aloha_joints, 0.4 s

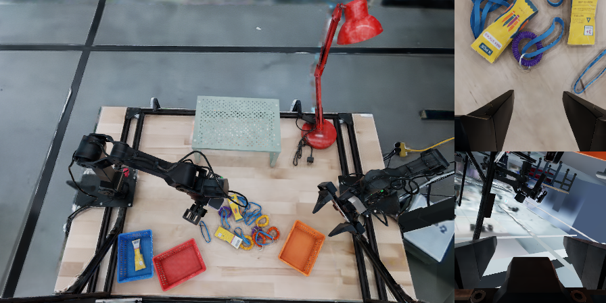R joints 24 5 0 3 -16 -20, -134 -254 190, -62 79 -3, -74 -59 -33, 79. L joints -6 99 65 -40 2 19, -57 105 72, -7 -23 -97, -89 46 -4, 48. Camera -300 40 1019, 43 0 -90, 2 -100 1
[-0.106, 1.736, 1.129, -0.706, 0.035, 0.330, 0.60, 0.423, 0.084, 0.007, 0.053, -0.272, -0.342, 1.00]

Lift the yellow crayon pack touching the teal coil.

[0.130, 1.997, 1.423, -0.816, 0.310, 1.074, 0.61, 0.423, 0.084, 0.007, 0.053, -0.272, -0.342, 1.00]
